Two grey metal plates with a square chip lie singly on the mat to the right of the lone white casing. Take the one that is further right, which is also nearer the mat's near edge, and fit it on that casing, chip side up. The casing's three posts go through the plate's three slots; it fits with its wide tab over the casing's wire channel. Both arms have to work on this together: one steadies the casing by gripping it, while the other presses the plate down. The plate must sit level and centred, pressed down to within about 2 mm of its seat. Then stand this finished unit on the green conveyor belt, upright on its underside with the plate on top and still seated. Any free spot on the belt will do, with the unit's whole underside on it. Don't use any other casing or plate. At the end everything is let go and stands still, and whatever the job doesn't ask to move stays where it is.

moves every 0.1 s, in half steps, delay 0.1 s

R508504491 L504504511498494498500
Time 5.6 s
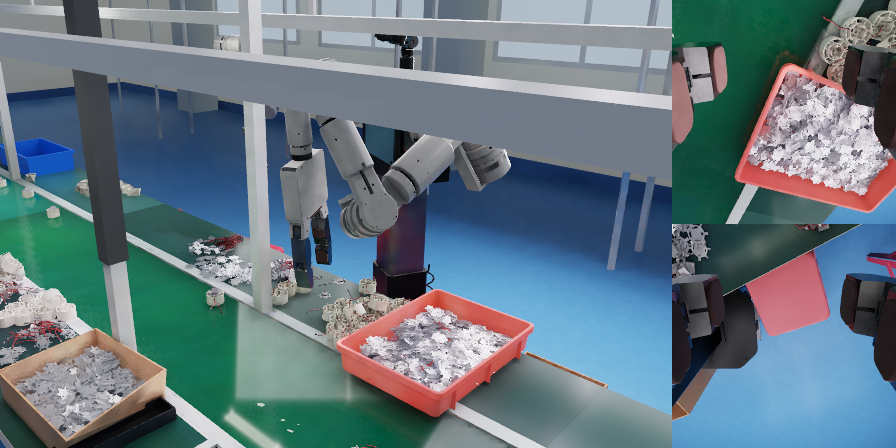C520 R432648801504600498471504596101e435598858 L488651590508599506538491592102e522609573

R516506481 L506508522495490493500
R537516457500496502500e492496480 L514520550493478482500e488490508
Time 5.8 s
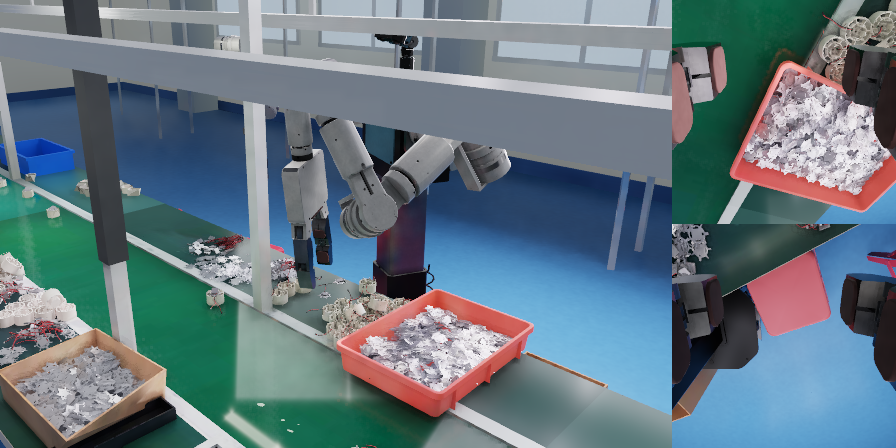C520 R433649800504600498471503596101e435598857 L489651591510599505533492594102e521609574

R556524434e487496463 L523530576491464476500e483490515
R569530422502494502500 L532538586490456467500
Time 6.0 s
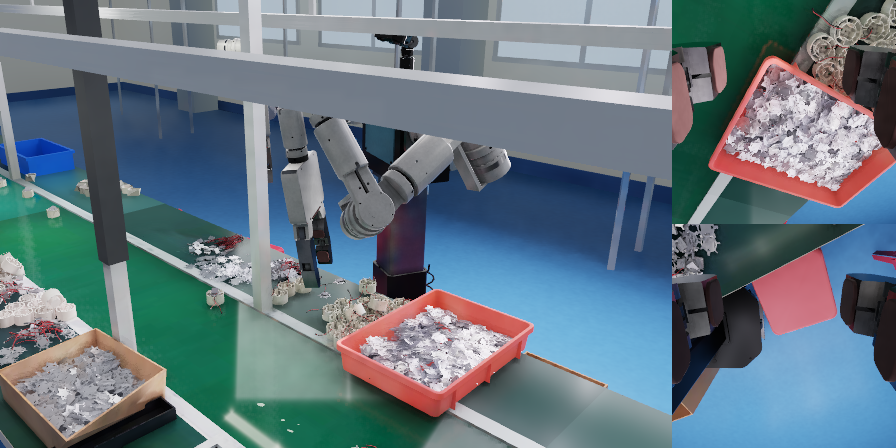C520 R439652793504600498470503595101e434599853 L492655599520598504518493598102e519609576

R575534411502492502500 L533542600493452464500
R580534408502492500500 L534544607498452461500e480506531
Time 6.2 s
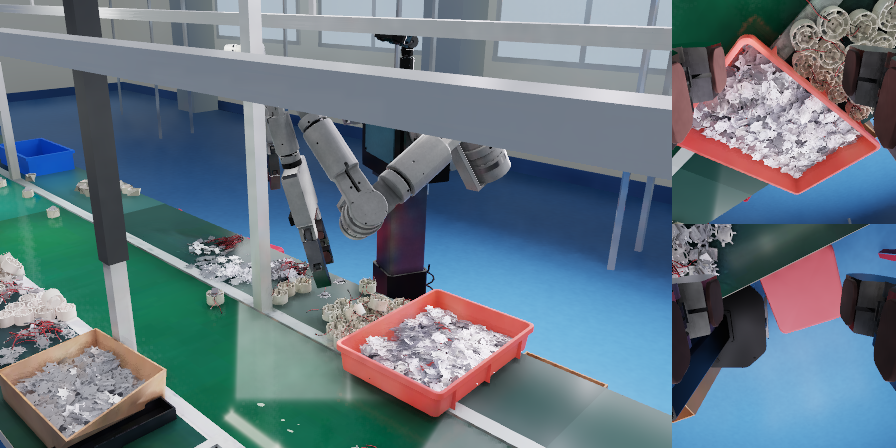C520 R448656782504600498468503595101e432597847 L496659609532595506497494600102e516610580

R579532414502494502500 L534544607502450462500e491506516
R576532415501494504500e487414444 L535542599504450462500
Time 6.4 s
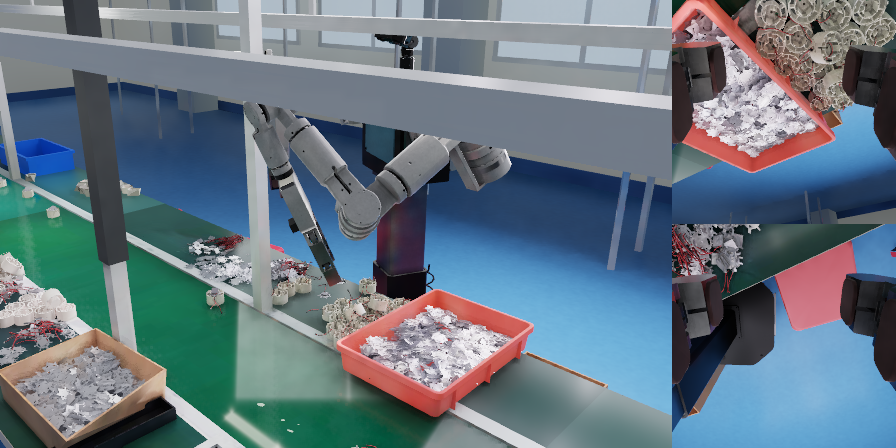C520 R457660772504600497466504594101e430588842 L499664621544589514477496597102e515612583

R573532421503494505500 L536544603508452463500
R577534413502492502500e490510367 L536544603513450464500
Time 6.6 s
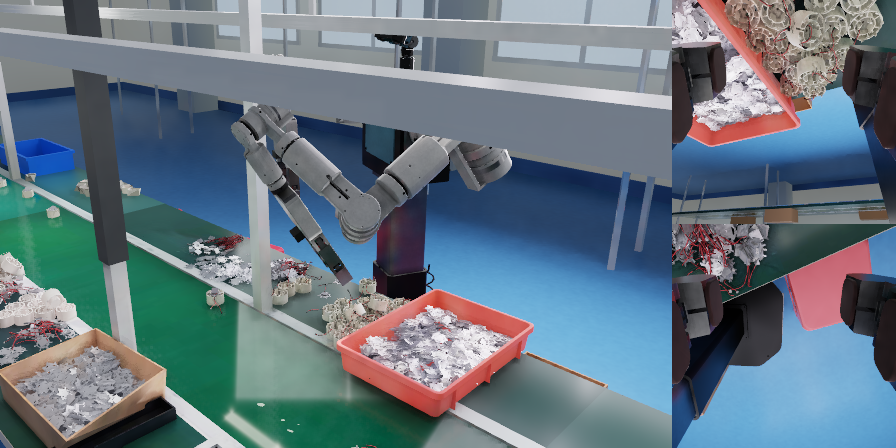C520 R464663763502600499465502594101e429583833 L503669632552581526458498591102e516617585

R579534410502492502500e500520359 L536546603517450465500
R586534407502492500500 L539548602518454471500
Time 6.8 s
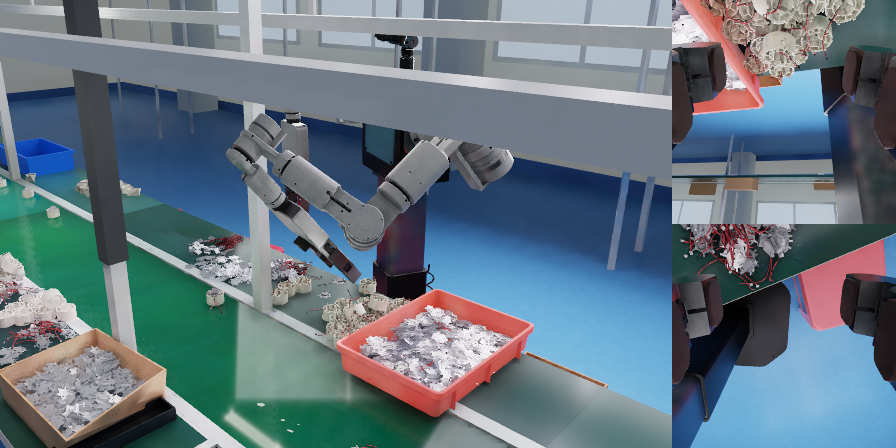C520 R472667754501600499463501593101e429584819 L507673645556572542441499581102e520625585

R584534409502492500500 L541550598517458479500e581592484
R583534411500494502500 L544558597506468489500
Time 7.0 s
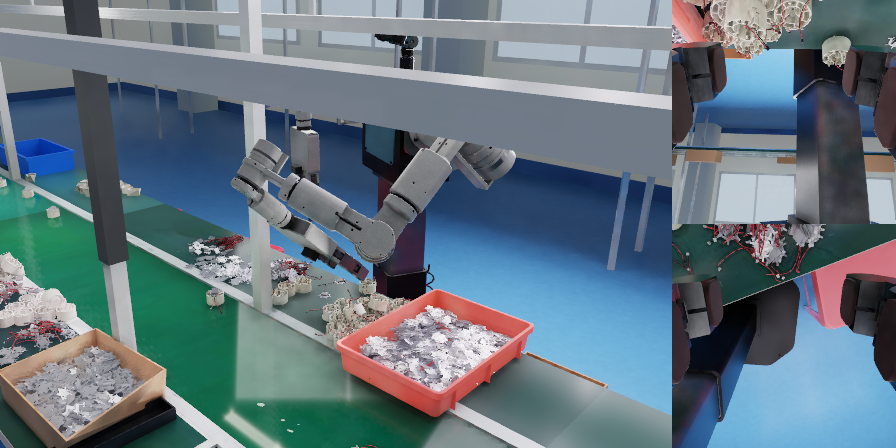C520 R481671744501600500461500592101e431585805 L511678656553564556428499570102e528634584

R585534411500494502500 L544562595496476501500
R581540414502494500500 L543556588493484507500
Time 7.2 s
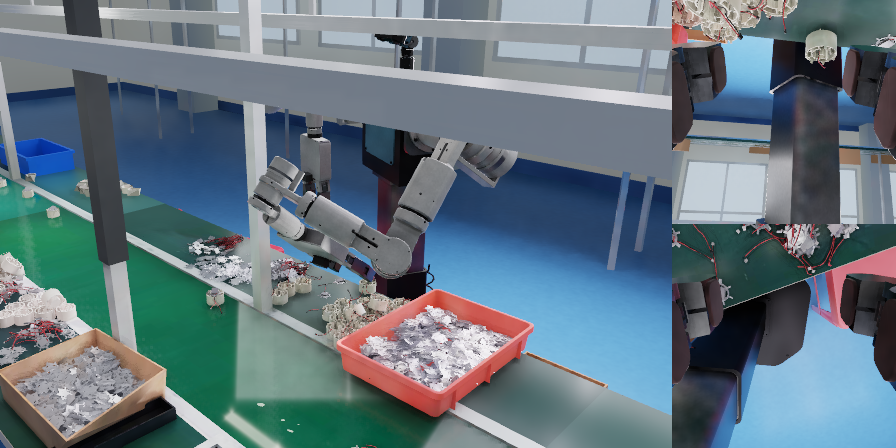C520 R489674734500600500459500591101e435587792 L515685666547565560421500561102e537643584

R575550419502494500500 L541550578490492508500
R562560437 L526534552493496507500
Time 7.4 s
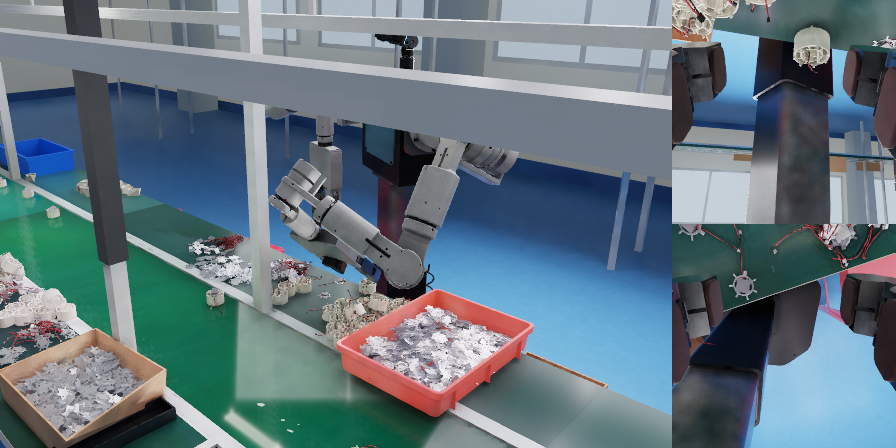C520 R497680725500600500458500591101e440590781 L519691674543569559418501558102e542648586

R548566453 L516518530497498504500
R530546471 L507508514e506500493
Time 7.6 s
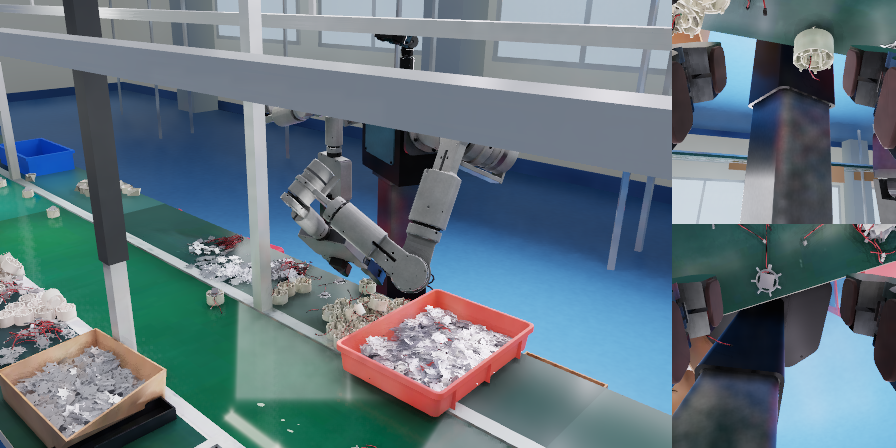C520 R501687719500600500457499590101e444593775 L520693676541570558418501557102e544651586

R517526487 L501502506e498492487
R509512496
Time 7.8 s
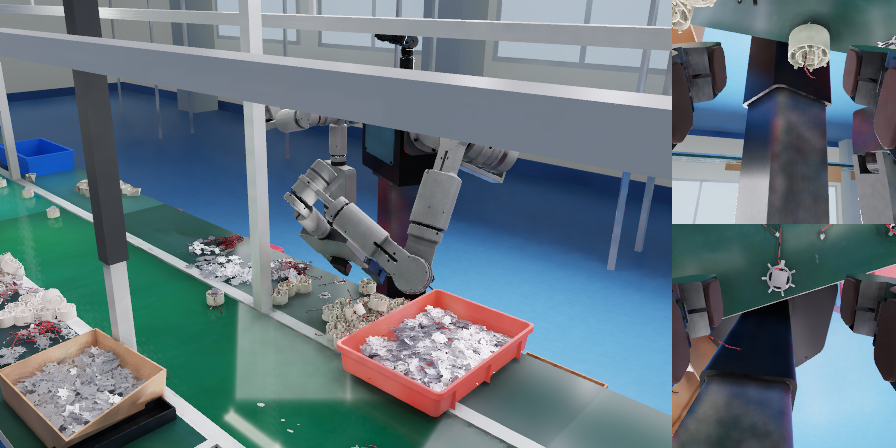C520 R503690718500600501457499590101e445595774 L521693678541570559418500557102e545651586

R504502499e500492498
Re498490500
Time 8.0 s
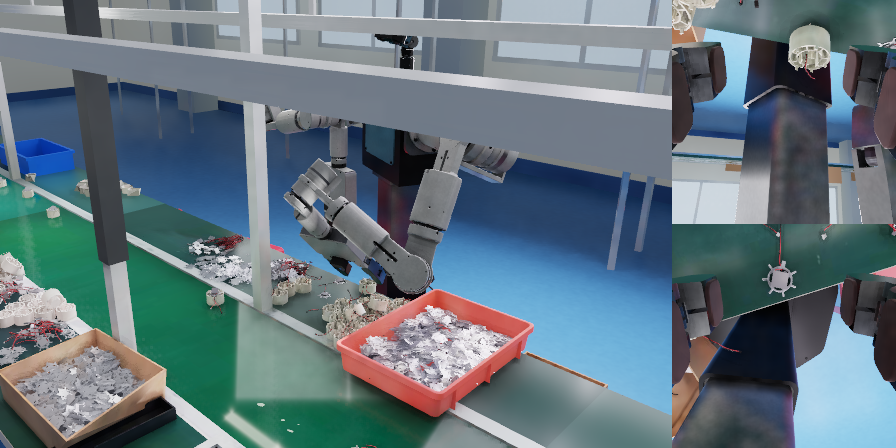C520 R504691718500600501457499590101e446595773 L521693678541570559418500557102e545650586

hold
hold
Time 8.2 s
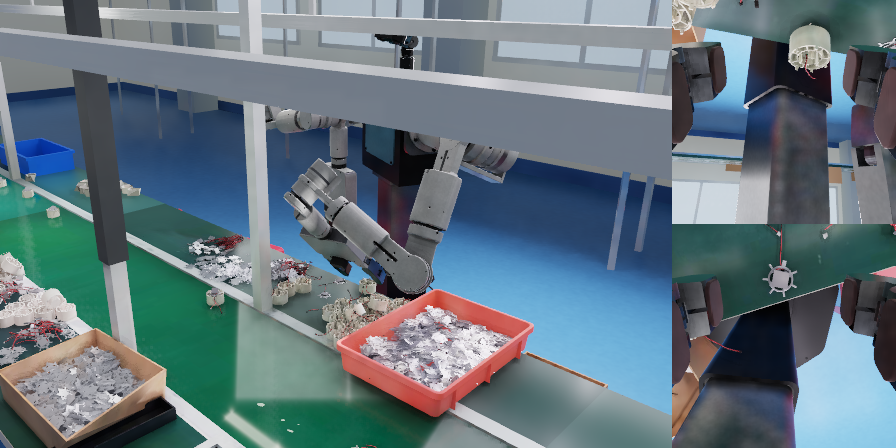C520 R504691718500600501457499590101e446594773 L521693678541570559418500557102e545650586

hold
R502504500500502500500
R502512500500504500500
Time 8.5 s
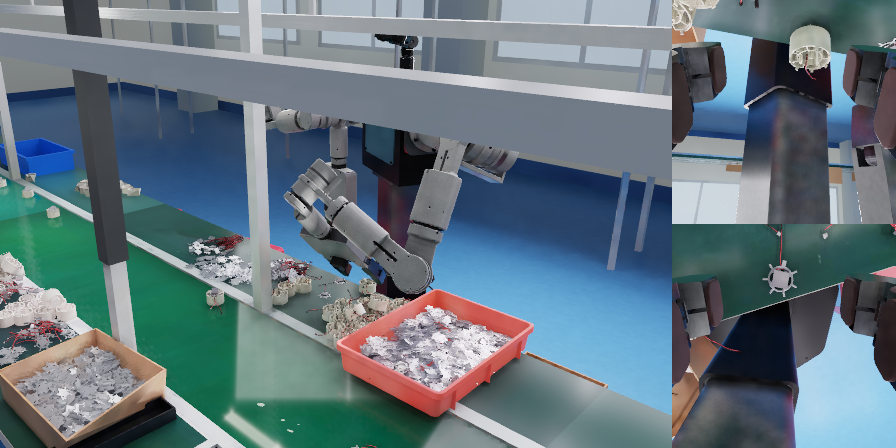C520 R504691718500600501458499591101e446594773 L521693678541570559418500557102e545650586

R500528500500512500482
R502542500500518500482
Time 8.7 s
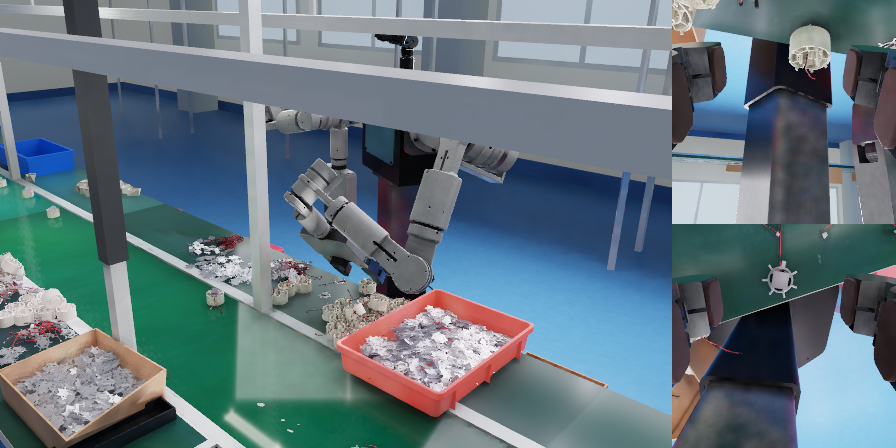C520 R504694717500600500461499592079e446596774 L521693678541570559418500557102e545650586

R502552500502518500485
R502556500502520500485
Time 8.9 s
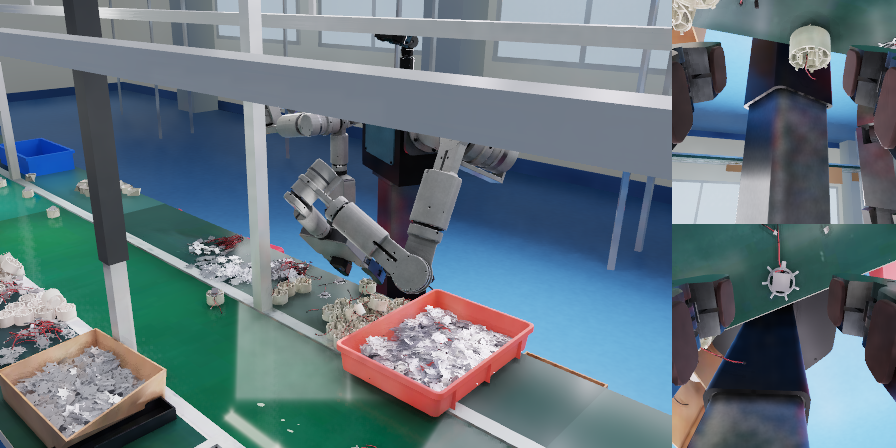C520 R503700717500600501468499595070e446599774 L521693678541570559418500557102e545650586

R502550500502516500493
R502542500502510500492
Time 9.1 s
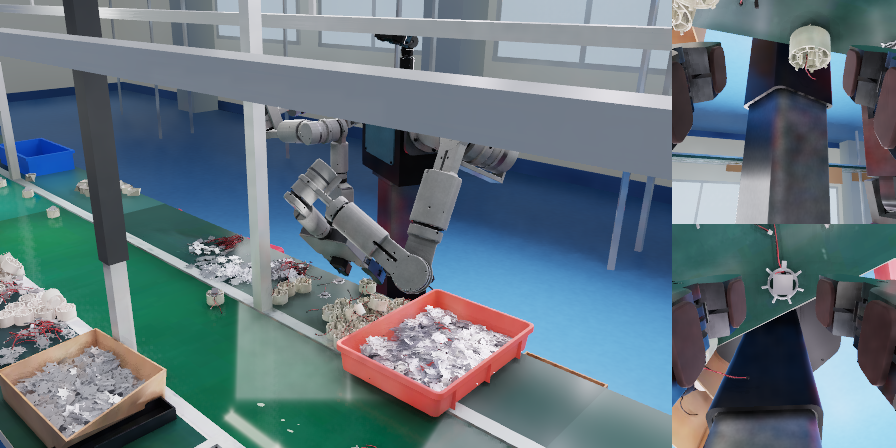C520 R504705717499600502474498597054e447602774 L521693678541570559418500557102e545650586

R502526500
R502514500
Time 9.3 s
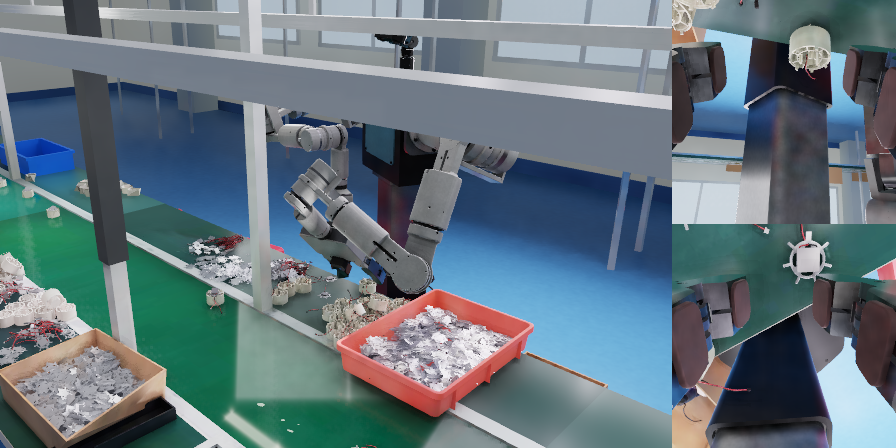C520 R504708717499600502477498597060e447604774 L521693678541570559418500557102e545650586

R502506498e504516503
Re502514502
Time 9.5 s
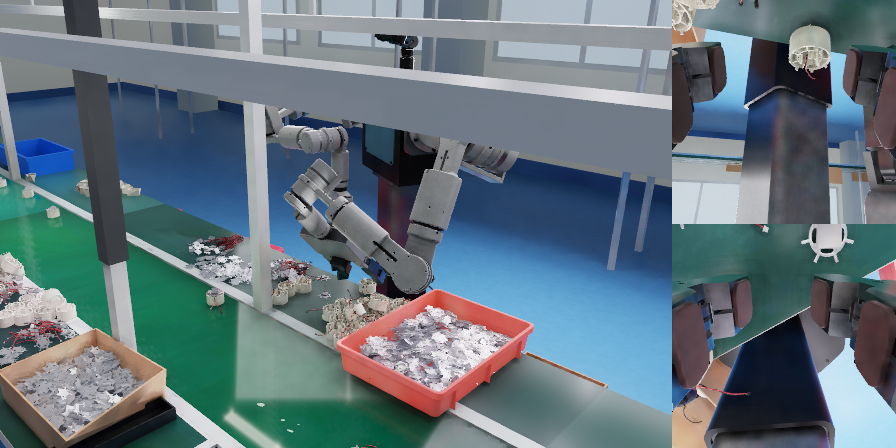C520 R503709717499600502477498597057e448605774 L521693678541570559418500557102e545650586

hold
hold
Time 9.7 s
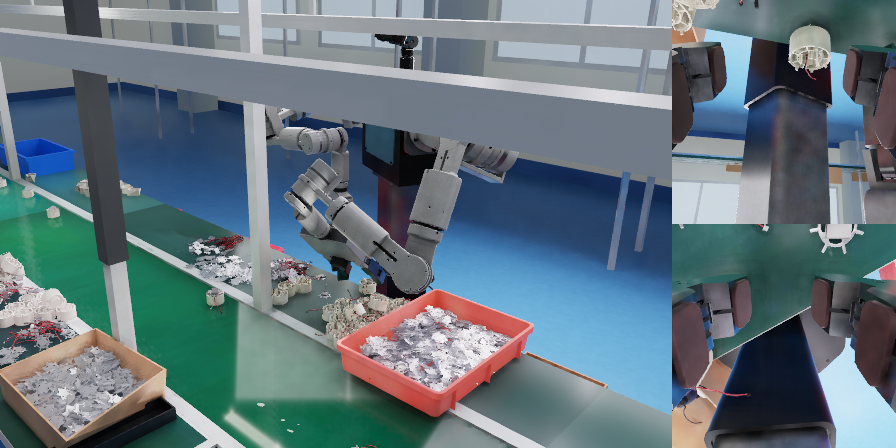C520 R504709717499600502477498597060e448606774 L521693678541570559418500557102e545650586

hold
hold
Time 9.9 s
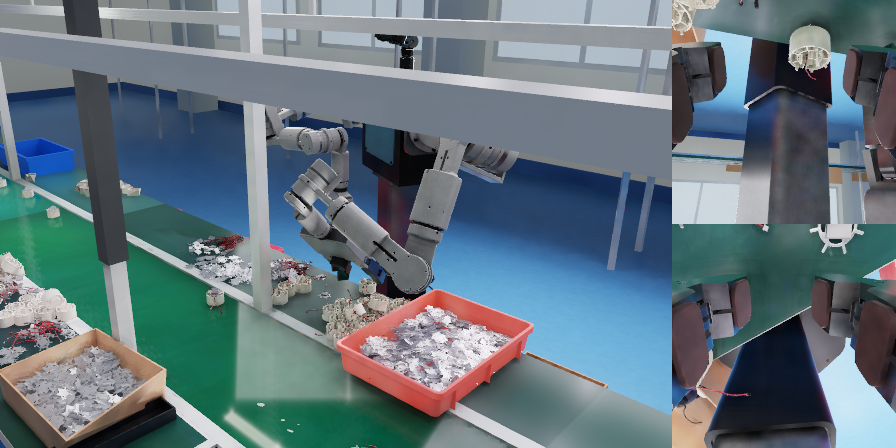C520 R504709717499600502477498597057e448606774 L521693678541570559418500557102e545650586

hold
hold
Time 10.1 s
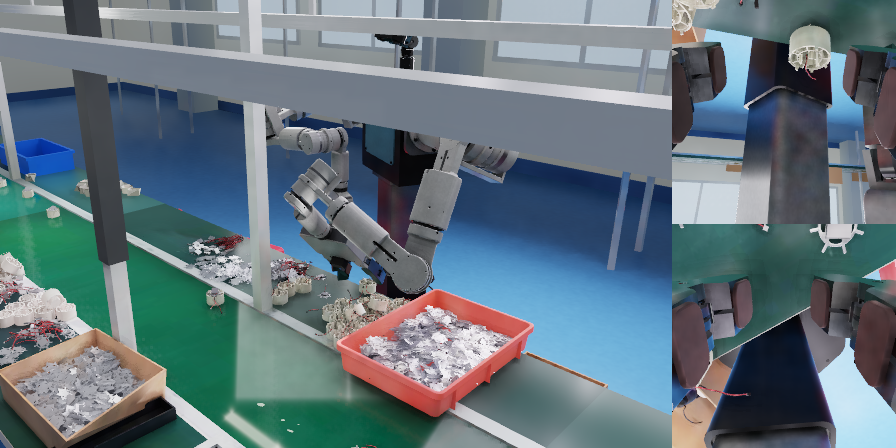C520 R504709717499600502477498597060e448606774 L521693678541570559418500557102e545650586

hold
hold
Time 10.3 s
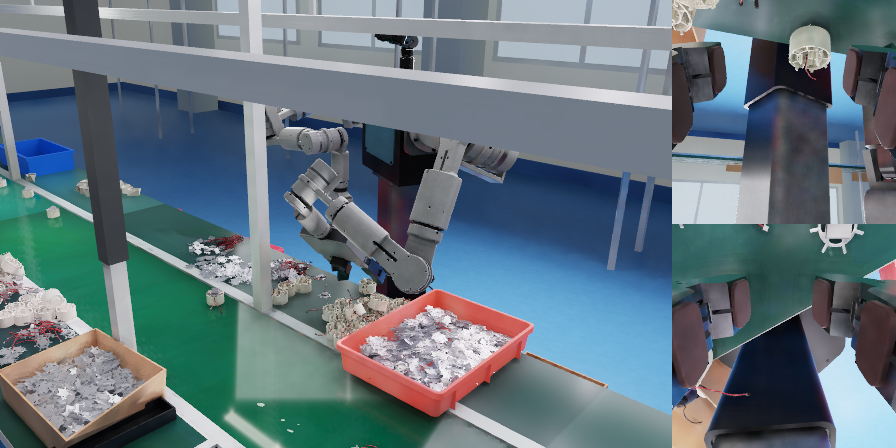C520 R504709717499600502477498597058e448606774 L521693678541570559418500557102e545650586

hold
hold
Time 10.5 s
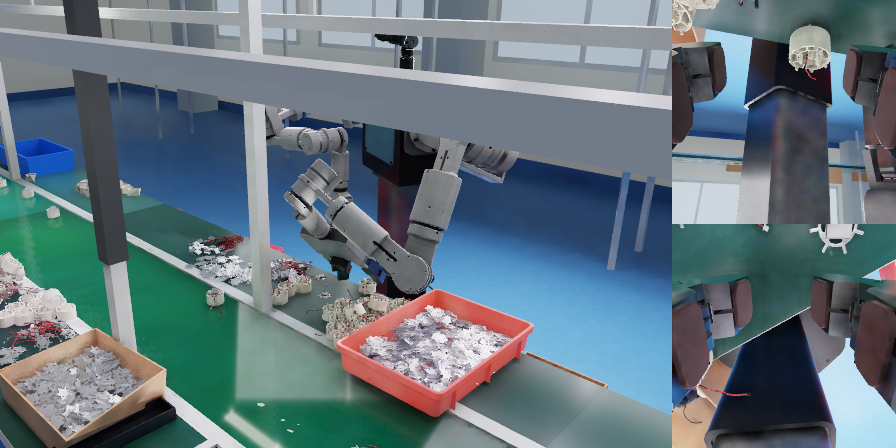C520 R504709717499600502477498597059e448606774 L521693678541570559418500557102e545650586

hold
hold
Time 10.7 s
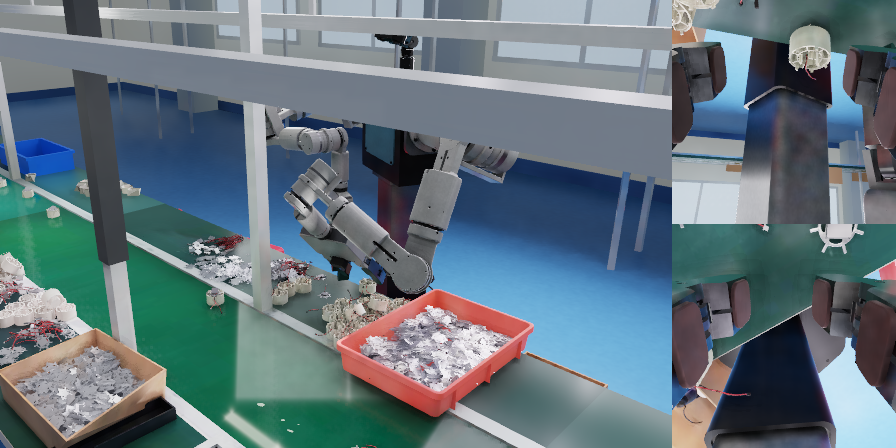C520 R504709717499600502477498597059e448606774 L521693678541570559418500557102e545650586

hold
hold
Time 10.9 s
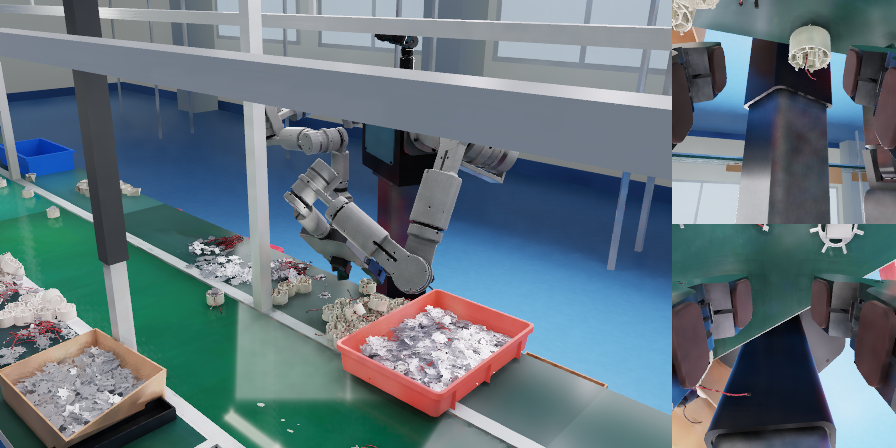C520 R504709717499600502477498597058e448606774 L521693678541570559418500557102e545650586

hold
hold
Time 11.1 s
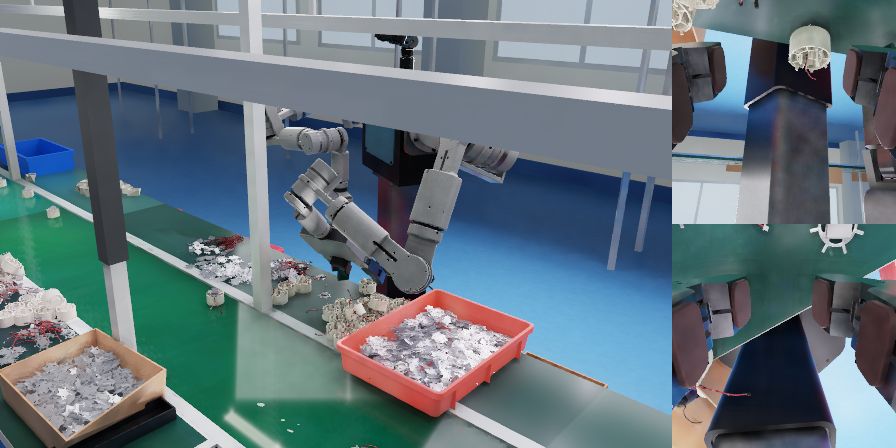C520 R504709717499600502477498597059e448606774 L521693678541570559418500557102e545650586

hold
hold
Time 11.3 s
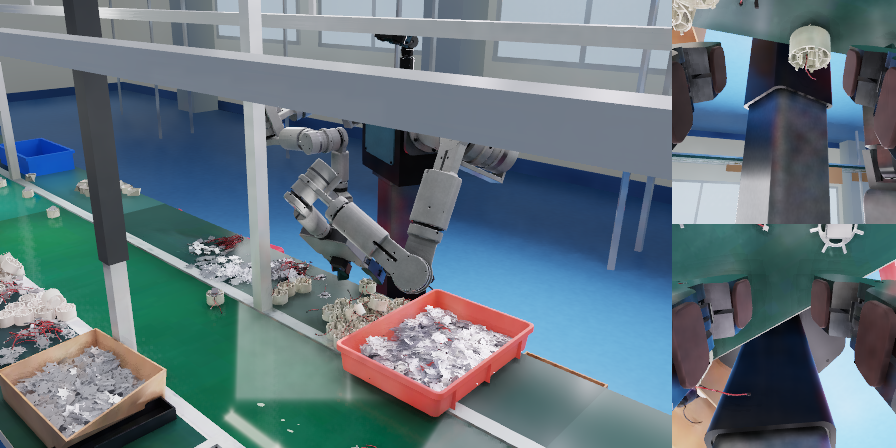C520 R504709717499600502477498597059e448606774 L521693678541570559418500557102e545650586

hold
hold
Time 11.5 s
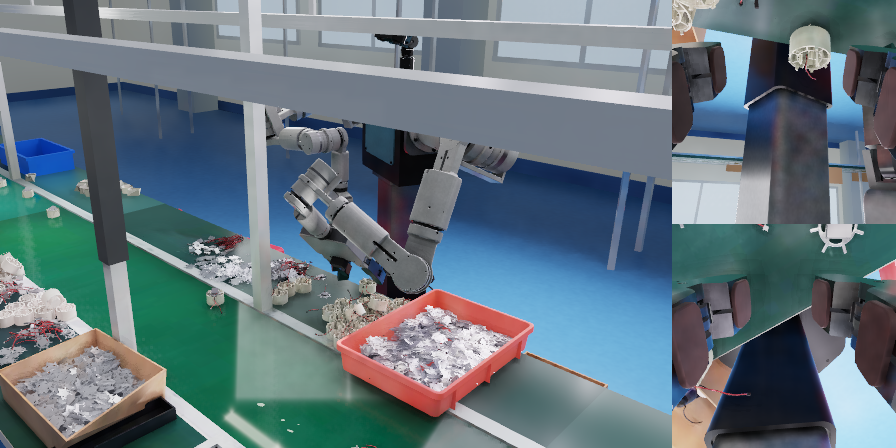C520 R504709717499600502477498597059e448606774 L521693678541570559418500557102e545650586

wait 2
R491498504
R484496509
R462496519500502500500 L501504504
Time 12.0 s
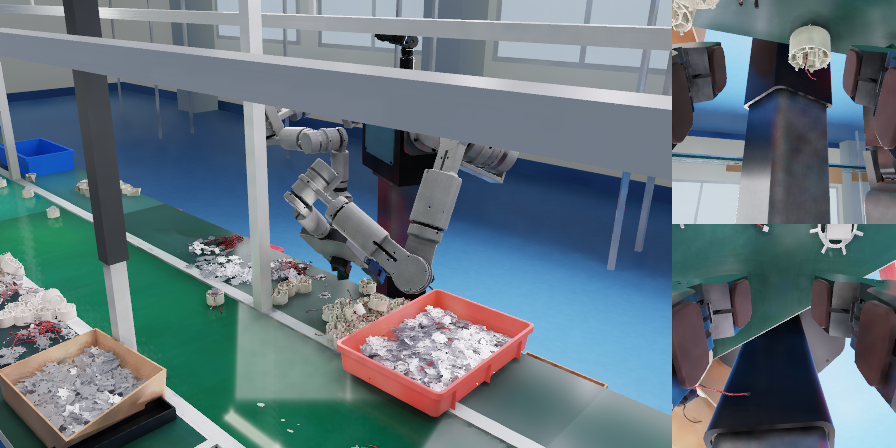C520 R503709718500600502477498597059e447606776 L521693678541570559418500557102e545650586

R444494525 L500506510
R442500527500504500500 L498516528
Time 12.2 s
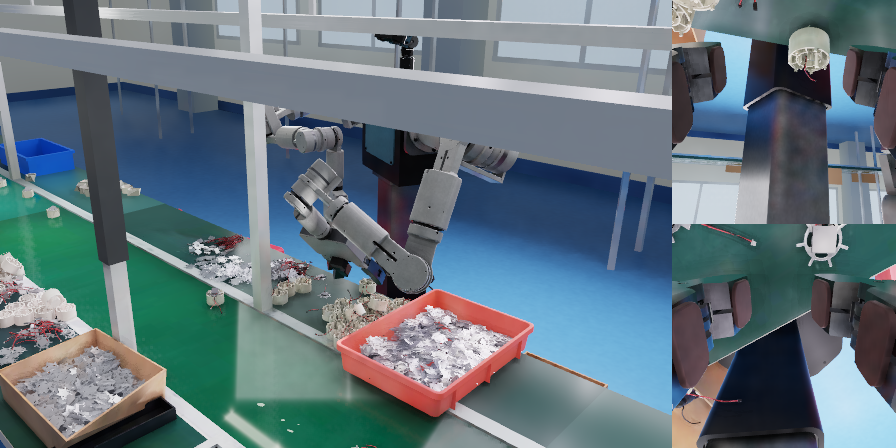C520 R497709721500600502477498597059e444605780 L521694678541570558418500557102e544651586

R444506525 L498526542e495506513
R462506519 L501534547500500500491e497510516
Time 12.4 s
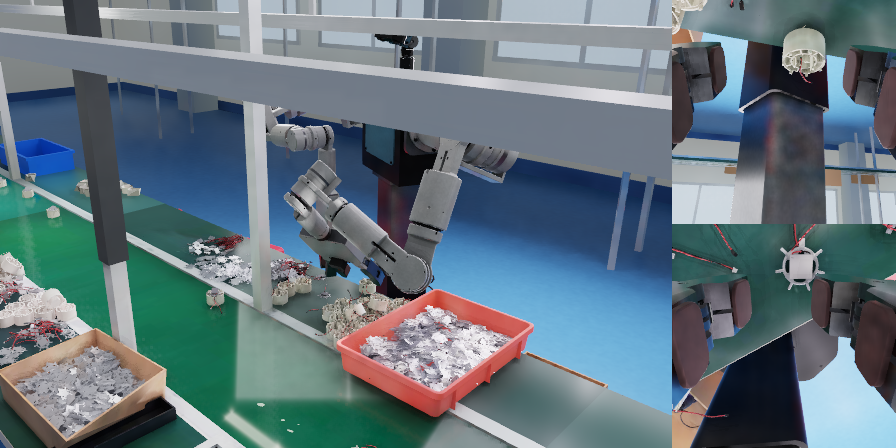C520 R491709723500600502478498598059e441605785 L520697683541570558418500557102e544651588

R477504512 L504540550500500500491
R491502504 L510538543500500500495
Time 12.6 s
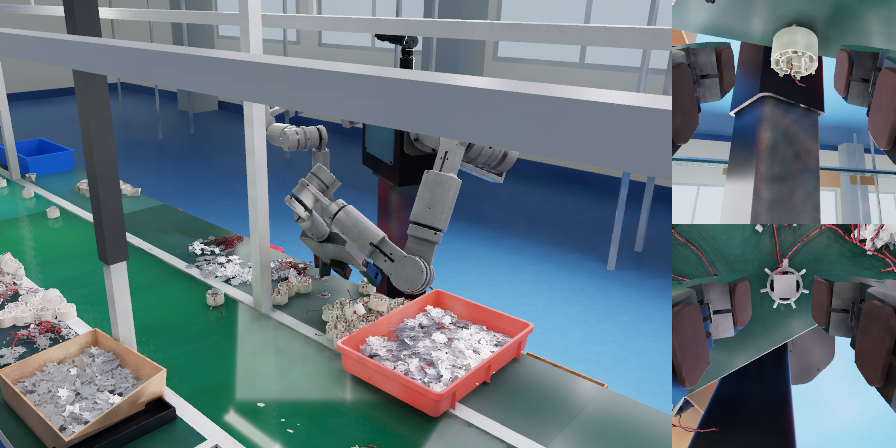C520 R489709724500600502478498598059e440604788 L520701688540571558418500557093e544653590

L514534533500502500493
L512522521
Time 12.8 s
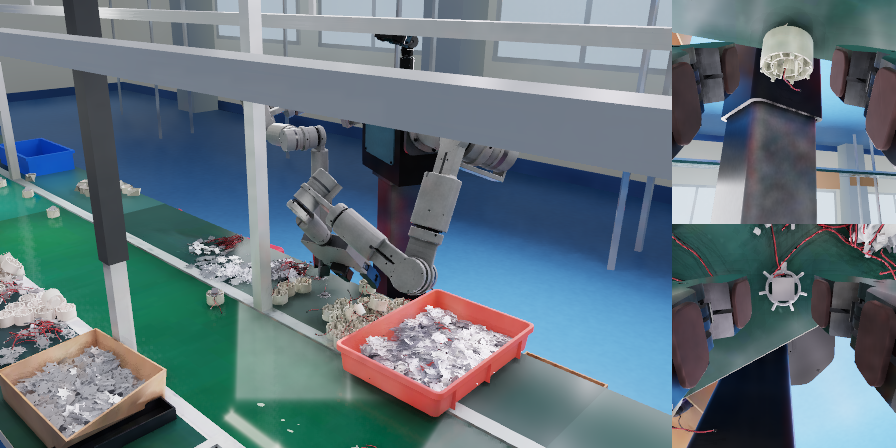C520 R489710725500600502479498598059e439604788 L521705691540571558418500557087e545655592

L508512512
L503506505e500496492
